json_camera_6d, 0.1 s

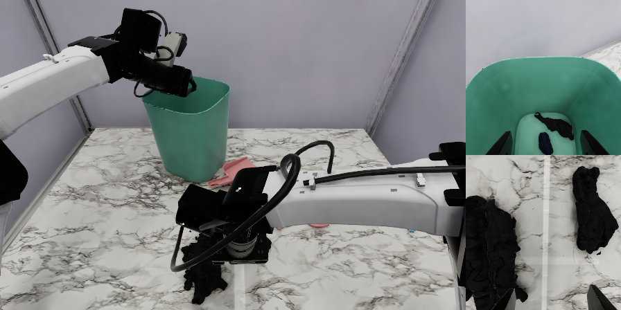R 14 208 526, -1 55 84, 100 -1 2, 59. L -133 -190 662, 37 -5 93, 89 29 -34, 57. Camera 568, 1 -77 -64
{"right": {"position": [0.014, 0.208, 0.526], "rotation": [-0.020, -0.836, 0.549, 1.000, -0.014, 0.017], "gripper": 0.059}, "left": {"position": [-0.133, -0.190, 0.662], "rotation": [0.251, -0.955, -0.157, 0.894, 0.291, -0.341], "gripper": 0.057}}

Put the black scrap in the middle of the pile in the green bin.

{"right": {"position": [0.008, 0.213, 0.535], "rotation": [-0.020, -0.840, 0.543, 1.000, -0.013, 0.017], "gripper": 0.089}, "left": {"position": [-0.133, -0.190, 0.662], "rotation": [0.251, -0.955, -0.157, 0.894, 0.291, -0.340], "gripper": 0.057}}
